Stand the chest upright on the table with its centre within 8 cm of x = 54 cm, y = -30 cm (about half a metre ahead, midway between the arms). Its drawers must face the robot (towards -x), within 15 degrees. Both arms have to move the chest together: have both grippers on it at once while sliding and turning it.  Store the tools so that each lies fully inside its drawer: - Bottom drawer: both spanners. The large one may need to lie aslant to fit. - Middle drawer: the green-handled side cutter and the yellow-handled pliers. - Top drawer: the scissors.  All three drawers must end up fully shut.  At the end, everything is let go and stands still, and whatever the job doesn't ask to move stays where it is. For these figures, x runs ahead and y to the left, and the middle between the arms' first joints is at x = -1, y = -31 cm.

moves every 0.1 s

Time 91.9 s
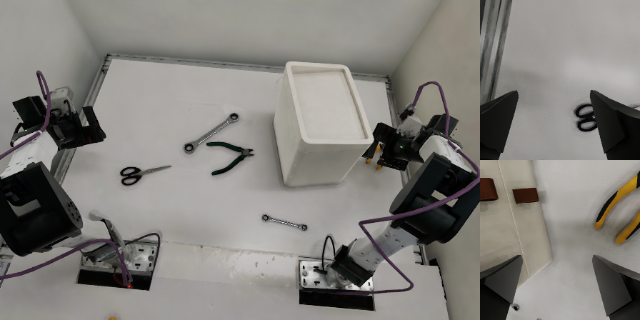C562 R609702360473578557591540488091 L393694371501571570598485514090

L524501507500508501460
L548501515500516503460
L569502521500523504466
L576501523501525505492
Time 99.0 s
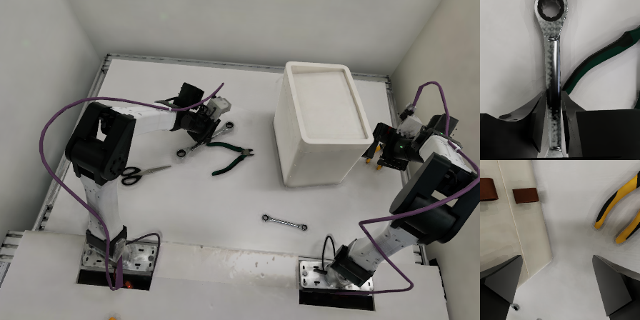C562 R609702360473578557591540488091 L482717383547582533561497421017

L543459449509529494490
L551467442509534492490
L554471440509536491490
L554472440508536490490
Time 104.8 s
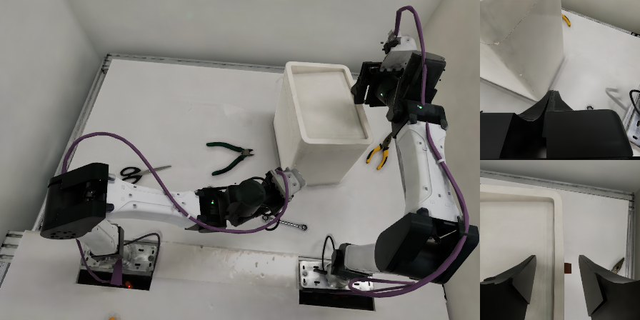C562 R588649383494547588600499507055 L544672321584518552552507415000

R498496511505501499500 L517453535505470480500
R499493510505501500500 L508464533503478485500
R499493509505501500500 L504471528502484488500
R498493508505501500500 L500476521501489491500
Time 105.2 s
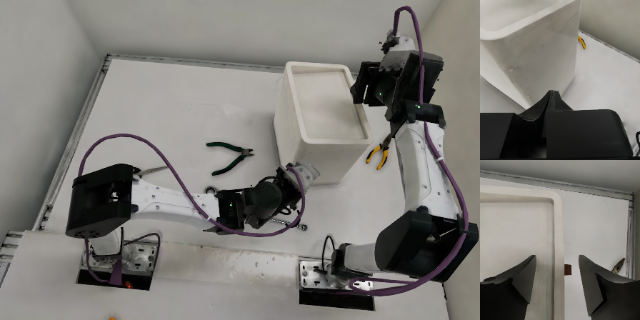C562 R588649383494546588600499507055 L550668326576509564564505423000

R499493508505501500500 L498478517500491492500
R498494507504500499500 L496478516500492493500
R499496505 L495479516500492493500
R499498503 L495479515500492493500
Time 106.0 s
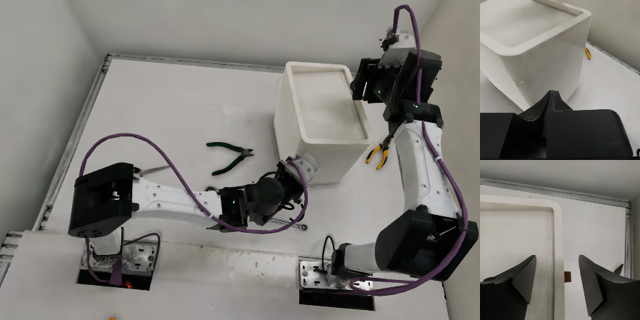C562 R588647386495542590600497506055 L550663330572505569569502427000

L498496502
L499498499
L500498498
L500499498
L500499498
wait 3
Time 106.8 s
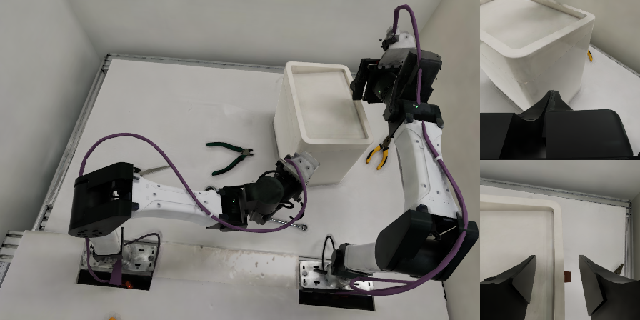C562 R588647386495542590600497506055 L550662331571504570570501429000

R500513508500500500487 L502499504
R500525517500500500487 L505500510
R501534519500500500490 L507500514
R501535517 L510500518
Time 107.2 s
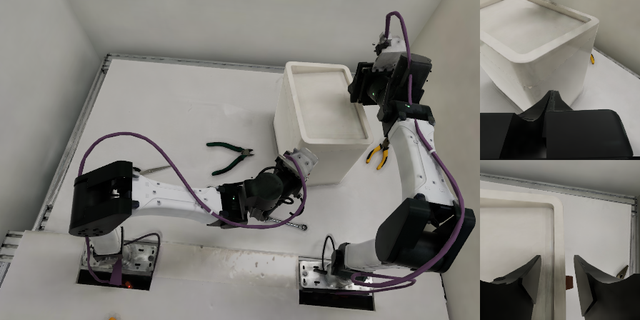C562 R588656389494546589600498507043 L549661334570503571571500430000

R502522510 L513504517
R502507507505501500500 L515510515
R501502504504501500500 L515516512499502504500
R501502502 L514517510499502504500
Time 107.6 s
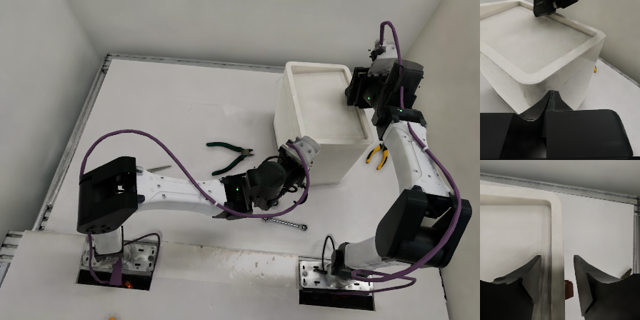C562 R588660391495543590600498507042 L551659338570501572572498430000

R501502501 L511515506499502504500
R501502500 L509515503499502504500
R501502500 L507515501499502504500
R500502500 L507515500499502504500
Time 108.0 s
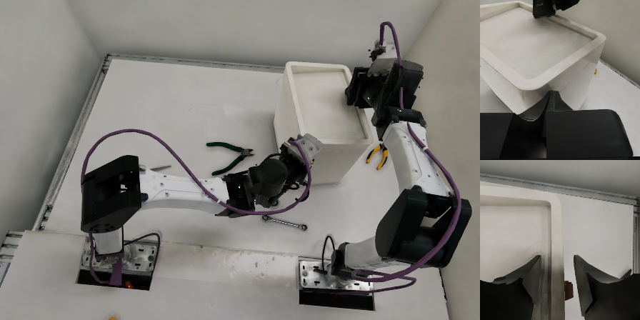C562 R588660391495543590600498507042 L553659340570501571571498430000

R501502500 L507515500499502504500
R500502499 L506515500499502504500
R500502499500500500460 L505515501499501504500
R500502499499500500460 L503511500499501504500
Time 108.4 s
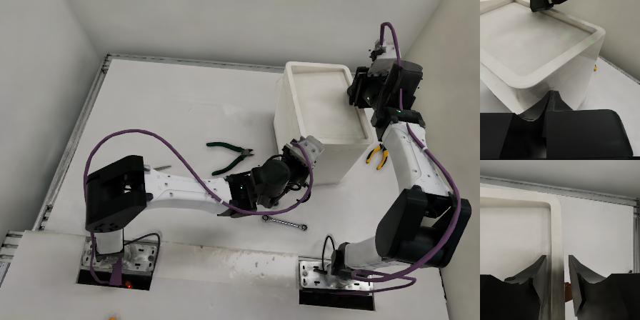C562 R588660391495542591600498506022 L554662340571503570570500429000

R501502498499500500472 L501505500
R500502498499500500487
R500502498499500500487 L499498500
R500502498499500500487 L499498500
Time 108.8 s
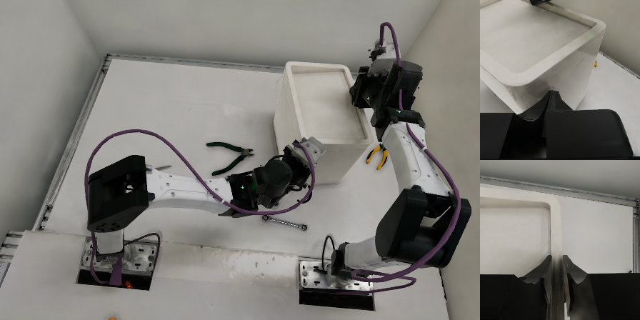C562 R588660391495541591600497506015 L554663340571505570570501428000

R500502498 L499497500
R500502498 L499497500
R500502498 L499497500
R500502498 L499497500
R500502498 L499497500
R500502498 L499497500
R500502498 L499497500
R500502498 L499497501
R500502498 L499497500
R500502498 L499497500
R500502498 L499498500
R500502498 L500498500
R500502498 L500498500
R502502499499502500490 L498497507
R505502499499503500490 L497498513
R506501501499506501490 L495497520501501499500
R508501504499508501490 L494497525
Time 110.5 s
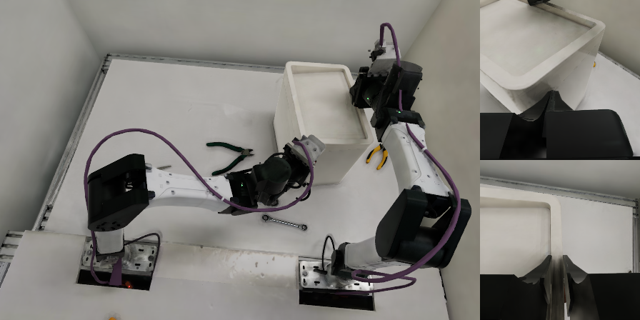C562 R588660391495541591600497506015 L555664340573505568568500427000

R510501508499512501490 L489497533
R510501512499514501490 L484497540501498499500
R508501516499516501490 L480497545502496500500
R506501519499516501490 L477497548502495500500
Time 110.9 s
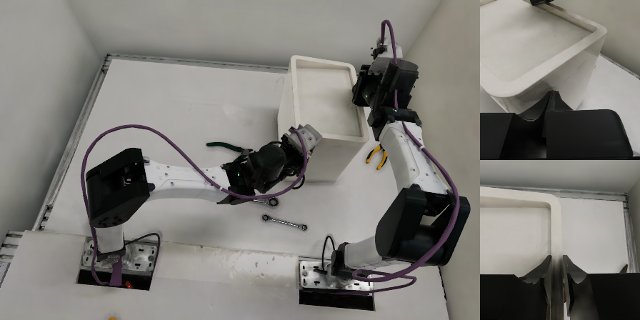C562 R590660392505541591600498496015 L554664346577506564564499423000

R501501520499516501490 L473497550503494500500
R498501519499516501490 L472496549503493500500
R494501517499516501490 L471496547503493500500
R490501515499515501490 L471496544503494500500
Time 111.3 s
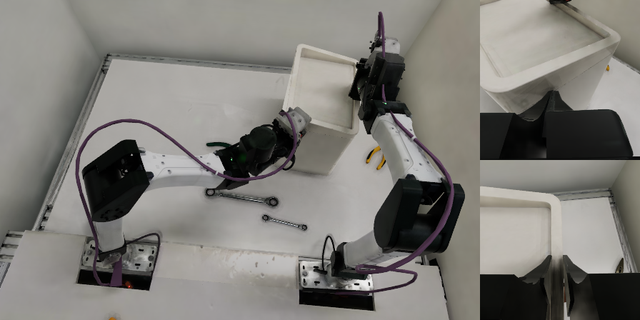C562 R592660397523541588597497476015 L549664358575506566566499425000

R487501513499515501490 L471496542503494500500
R485501512499514502490 L471496541503495500500
R483501510499514502490 L471496539503495500500
R482501509498513502490 L472496538504496499500
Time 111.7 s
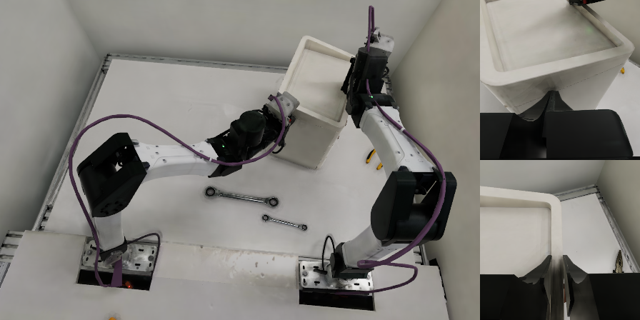C562 R591660399539540583591497459015 L543664369573507568568498427000

R481501507498513503490 L472496536504496499500
R480501506498513503490 L473496535504497499500
R479501504499513503490 L473496534504497499500
R478501503499513502490 L473495534504498499500
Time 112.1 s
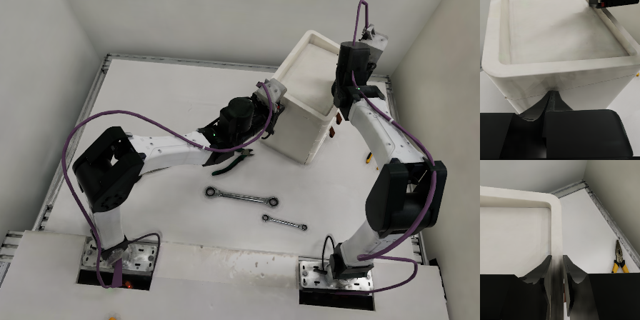C562 R589660400552541575583498444015 L537664378572507569570498428000

R477501502499513502490 L474495533504498499500
R477501502498513502490 L475495533504498500500
R476501501498513503490 L476495532505498500500
R475501500499514503490 L478495532505499500500
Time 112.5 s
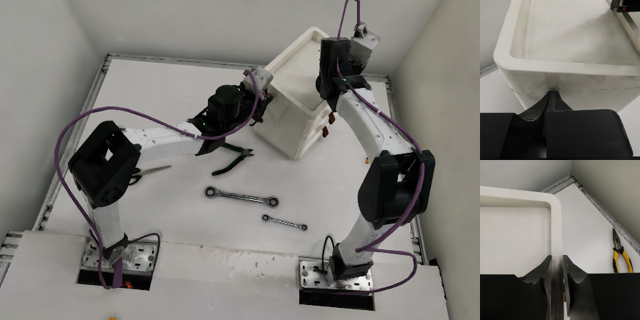C562 R585660400563541566573498432015 L529664388570508571571498430000

R474502499499514502490 L481494532505500499500
R474502498500515502490 L483494532505500499500
R474502497500515502490 L487496531504501500500
R474502496500516502490 L490500530504502500500
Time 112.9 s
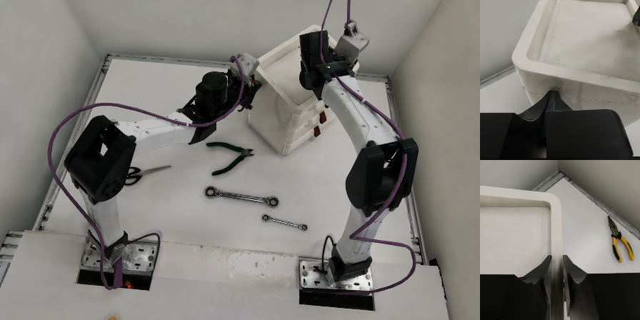C562 R581660399571542557563498422015 L522662396568506573573498432000

R476502496500514502490 L494503525503503501500
R478502495500512502490 L497505521503503501500
R485502495500508502490 L501505512502504501500
R491501496500504501490 L503506506502504501500
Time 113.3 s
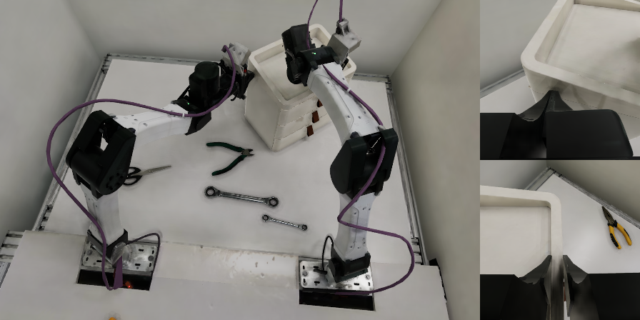C562 R576660399578543546552498414015 L517661404567504574574499433000

R496501497 L505507501502504501500
R499501500501499501490 L504508500502503501500
R501501500 L504508499502503501500
R502501501500498501490 L503508499502503502500
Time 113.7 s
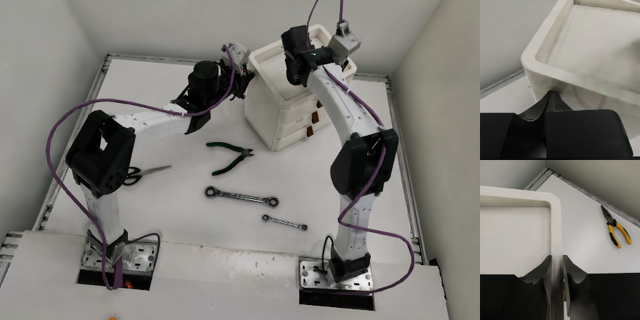C562 R576660398578542546551499414015 L517660404568504573573498432000

R501501501 L503508499501503502500
R501501502 L503508499501502502500
R501501502 L504508498
R501501502 L504508498
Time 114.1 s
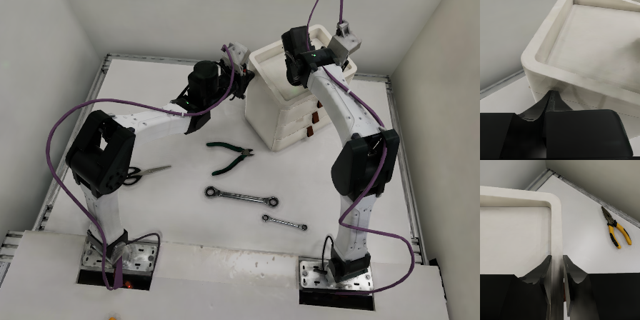C562 R576660398578542547552499414015 L517660404568504573573499432000

L503508499
L502508499
L502508500
R498501501 L502508500
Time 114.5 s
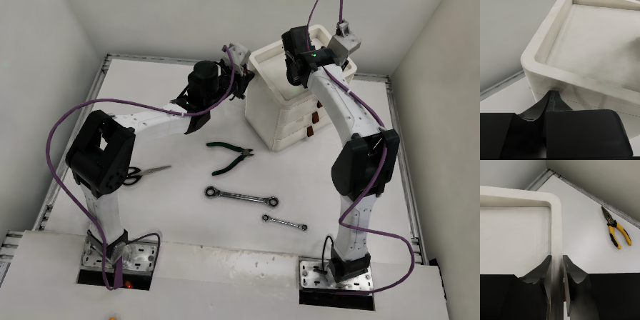C562 R576660398578542547552499415015 L517660404568504573573500431000

R498501501 L502507500
L502507500
L502507500
L501507499
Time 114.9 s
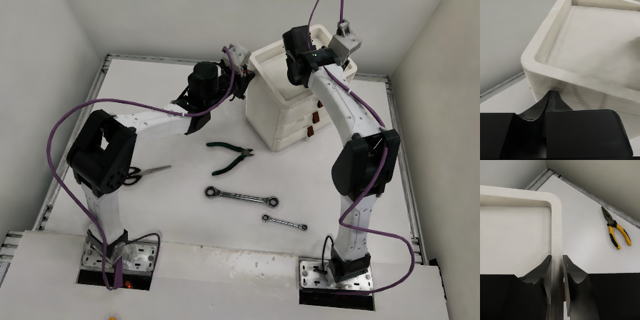C562 R577660398578542547552498415015 L517661405569503572572501431000

L501506499
L500506499
L500505499
L500504499
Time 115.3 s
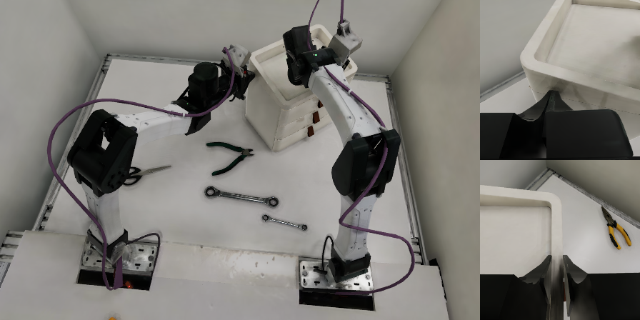C562 R577660398578542547552498415015 L517661405569503572572501431000

L500504499
L500503499
L500502499
hold
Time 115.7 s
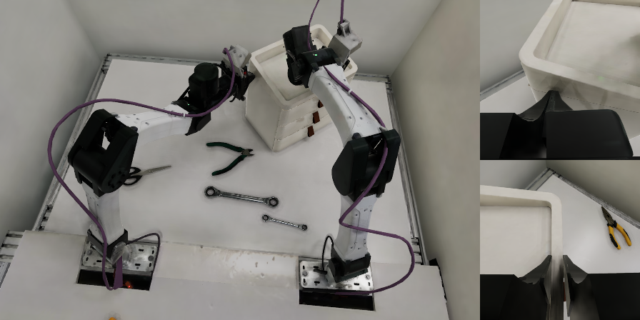C562 R577660398578542547552498415015 L517662405569504572572501431000

hold
hold
L500497499
L500497499
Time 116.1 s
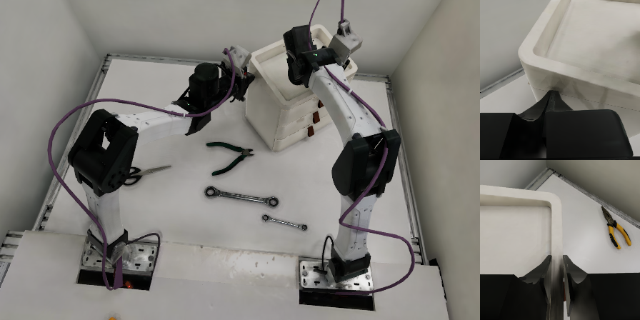C562 R577660398578542547552498415015 L517663404569505572572501431000

L500496500
R500500500501500500540 L500496500
R500500500501500500540 L500496500
R500500500501500500536 L500496500
L500496500
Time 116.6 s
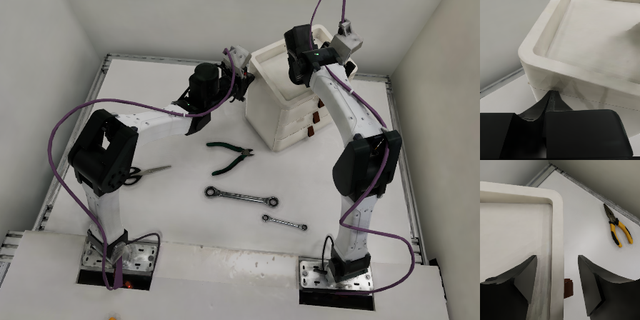C562 R576660398576545548554499416053 L517663404569505572572501431000

L500496500
L500496500
R502500501 L500496500
L500496500
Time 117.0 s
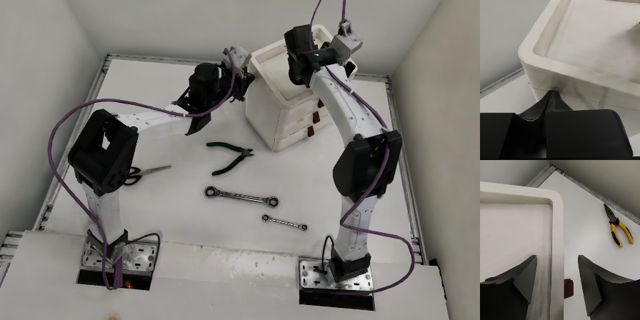C562 R576660398576544548554500416053 L517663404569505572572501431000

L500497500
R498485500501498497500 L500497500
R494469499502494496500 L500497500
R494458504503486495500 L500497500
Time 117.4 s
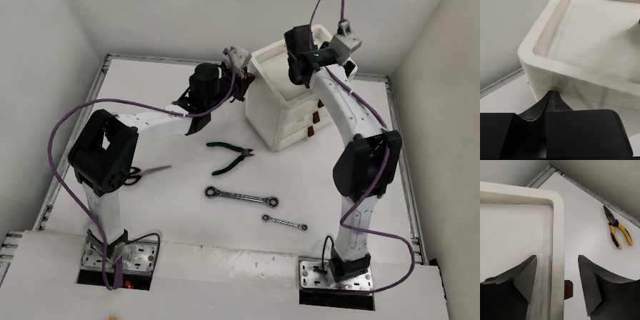C562 R576660398576544548554498416054 L517663404569505572572501431000

R494447509505479496500 L500497500
R497439518509471498500 L500497500
R501432527512466499500 L500497500
R504432534513462500500 L500497500
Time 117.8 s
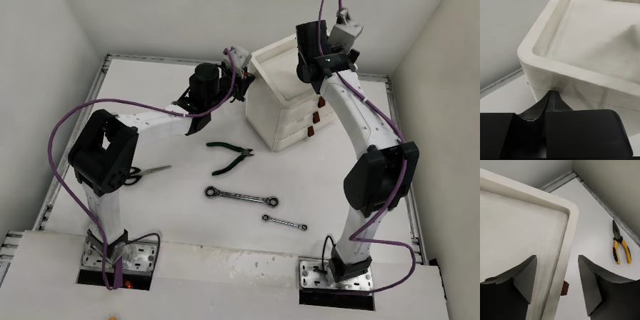C562 R575651401561544566575494434054 L517663404569505572572501431000

R506436539512460499500 L500497500
R500445540512457499500 L500497500
R495452538511455498500 L500497500
R492457537513453499500 L500497500
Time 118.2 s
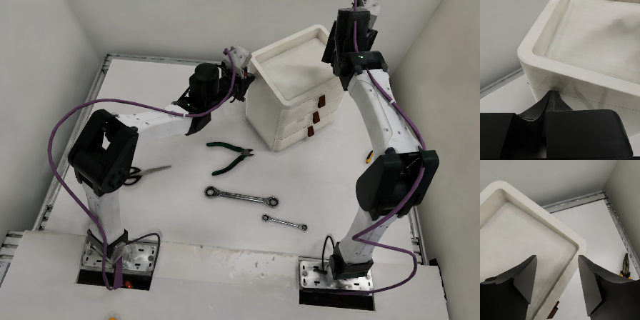C562 R580646410534546582593496464054 L517663404569505572572501431000

R491460536514453500500 L500497500
R490467538516453501500 L500497500
R489476540516453501500 L500497500
R488487540515453500500 L500497500
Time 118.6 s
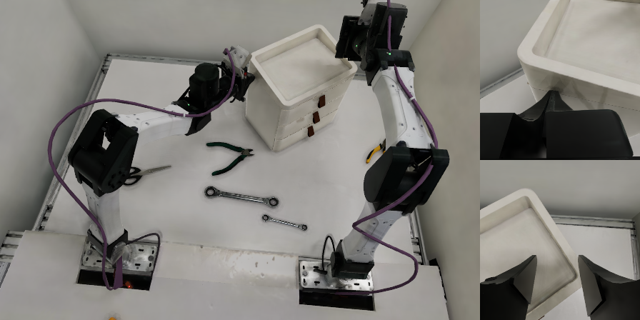C562 R583644417503543590600500497054 L517663404569505572572501431000

R487493538513453500500 L500497500
R486494535514457500500 L500497500
R484493531514462500500 L500497500
R482500523511471499500 L500497500
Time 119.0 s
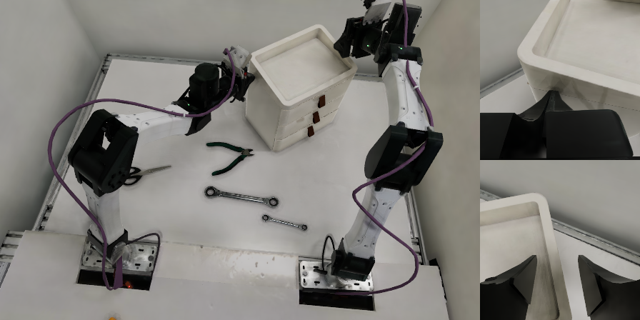C562 R583652429466538586593501536054 L517663404569505572572501431000

R481504519510478499500 L500498500
R483506514508485499500 L500498500
R487505512508490500500 L500498500
R490497511509494500500 L500498500
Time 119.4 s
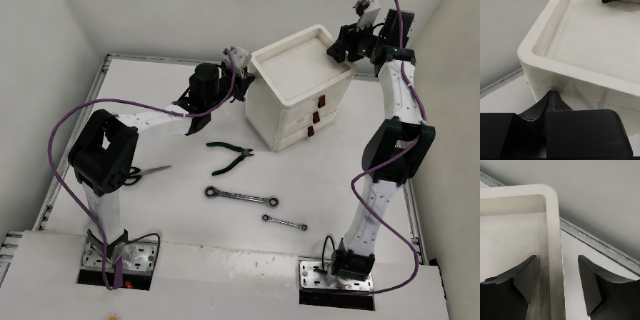C562 R580660432455538581588502547054 L517663404569505572572501431000

R491493510510495499500 L500498500
R493491509509496499500 L500498500
R493491507507497499500 L500498500
R494491506505498499500 L500498500
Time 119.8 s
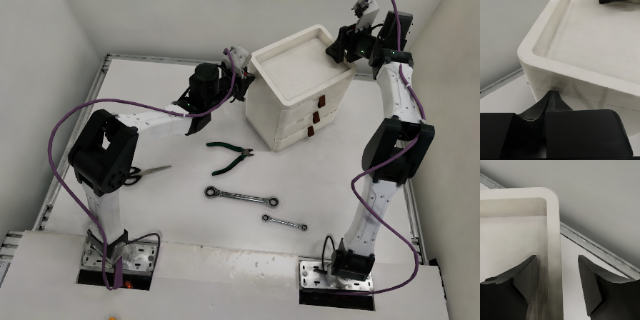C562 R580660433454535582587500549054 L517663404569505572572501431000

R494492505505498499500 L500498500
R494492505505498499500
R494492505505498499500
R495492505505498500500
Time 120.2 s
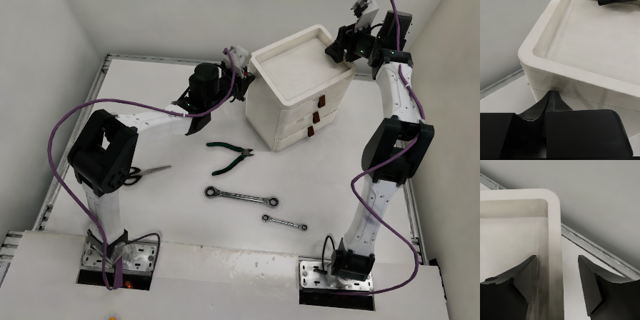C562 R579659433454534582587500549054 L517663404569505572572501431000

R496493504504498500500
R498494503503499500500
R500496502
R500498502
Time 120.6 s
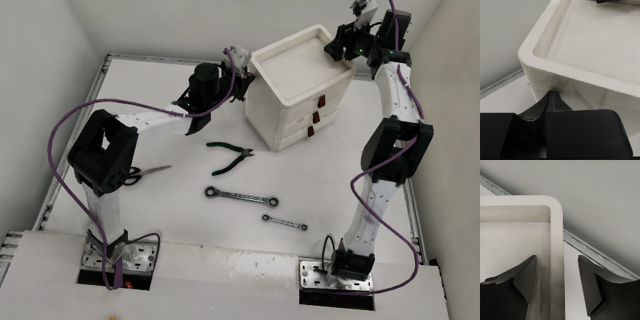C562 R578658434453532582586498550054 L517663404569505572572501431000

R500498501
R500498501
R501496500
R501495500
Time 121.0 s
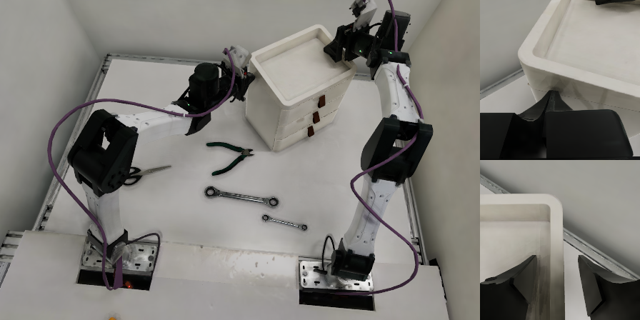C562 R578659435453532582586498551054 L517663404569505572572501431000

R501495500
R501496500
R501498500
hold
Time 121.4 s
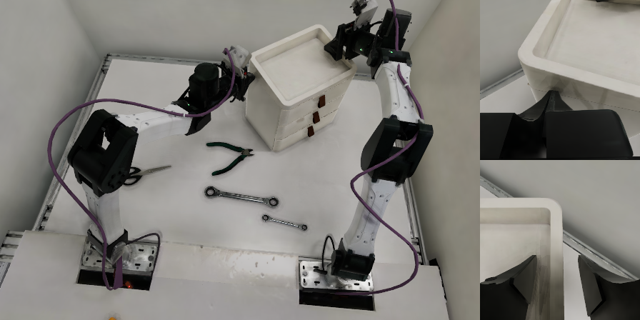C562 R578657435453531582586497551054 L517663404569505572572501431000

hold
hold
hold
R500501499499500500460
R500502499499500500460
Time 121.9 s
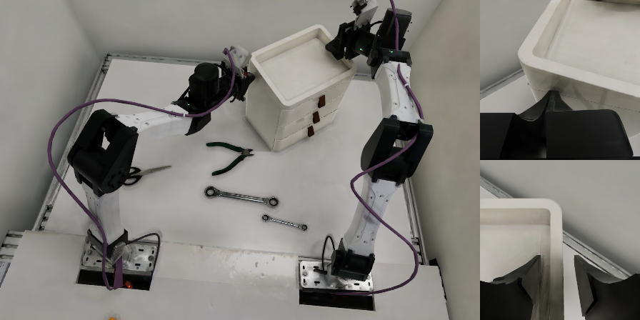C562 R578657435452531582586497551030 L517663404569505572572501431000

R500501499499500500460
R501502499499501500484
R502502500499501500486
R502502500499501500486
R502502500499501500486
R502502500
R502502500
R502502500
R502502500
R494501499 L503500504
R487501499 L507500508
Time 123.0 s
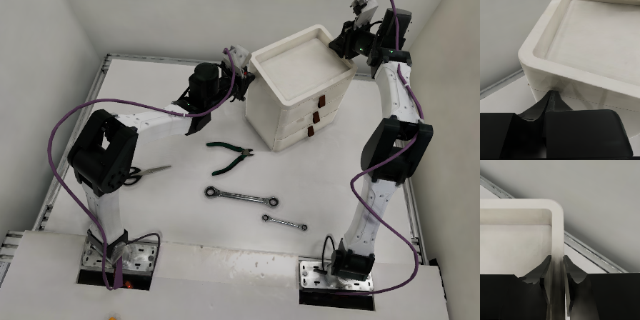C562 R578657435452531582586498551015 L518662404569505572572501431000

R482500499500503500490 L506501515
R476500498500504500490 L505503520
R472500498500506500490 L500508525
R468500497500507500490 L496513528
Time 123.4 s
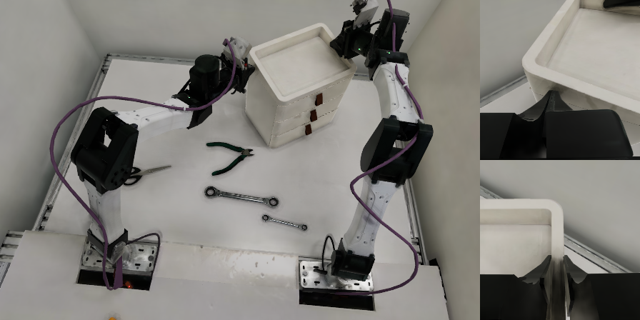C562 R579657436460531586590497543015 L517659410567503574574501433000

R464500497499508501490 L492515528
R461500496499508501490 L489515529499503501500
R457500495499507502490 L487517527498503501500
R455500494499507502490 L486518526498503501500
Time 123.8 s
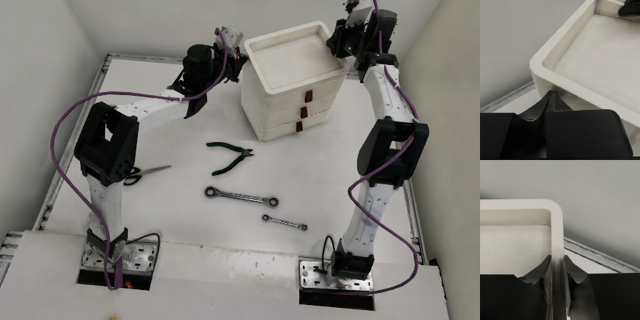C562 R576657437472531591595496531015 L511657419565501576576501435000

R453500493499507502490 L485520524497503502500
R451500492500507502490 L484521524497504502500
R448500490500506502490 L483523522496504502500
R447499489500506503490 L482523521496504502500
